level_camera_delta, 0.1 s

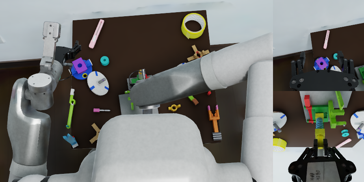R 21 1131 356, -4 93 37, -99 1 -12, 12. L -228 987 447, 6 59 81, 100 2 -9, 70. Camera 1291, 0 96 28, 100 0 0

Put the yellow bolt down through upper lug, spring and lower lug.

R500507499500500500488
